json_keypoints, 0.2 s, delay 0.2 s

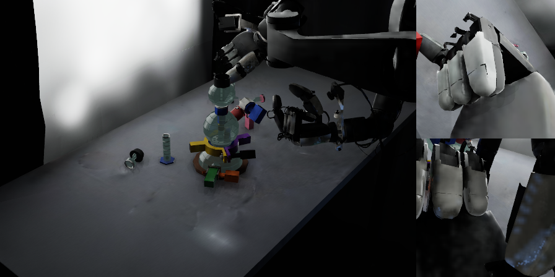R 373 -72 166, 92 -18 36, -32 -86 39, 30, tips 43 101 69, 46 46 74, 27 74 5, 40 74 -9, 51 73 -27. L 522 -26 170, -24 58 -78, 72 -43 -54, 16, tips 36 -94 67, 35 -51 69, 12 -75 5, 24 -76 -10, 38 -77 -26. Camera -248 942 737, 56 -66 -51, -76 -65 0
{"right": {"points": [262.8, -49.7, 123.2, 380.8, -50.1, 156.2, 364.8, -93.0, 175.6], "thumb": [43.3, 101.4, 68.5], "index": [45.6, 45.5, 73.8], "middle": [26.9, 74.4, 4.5], "ring": [40.3, 74.3, -8.8], "little": [51.3, 72.9, -27.1]}, "left": {"points": [550.2, -95.2, 263.2, 534.8, -33.3, 159.9, 508.9, -17.8, 179.3], "thumb": [36.3, -93.6, 67.1], "index": [34.7, -50.8, 68.8], "middle": [12.3, -74.6, 4.9], "ring": [24.2, -76.4, -9.7], "little": [38.0, -77.5, -25.8]}}

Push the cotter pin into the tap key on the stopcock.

{"right": {"points": [262.8, -49.7, 123.3, 381.7, -48.0, 155.3, 364.0, -95.3, 176.7], "thumb": [43.3, 101.0, 68.5], "ring": [40.3, 74.3, -8.9]}, "left": {"points": [510.3, -135.1, 239.1, 483.0, -60.6, 148.5, 470.6, -51.9, 161.6], "little": [37.9, -77.4, -25.9]}}
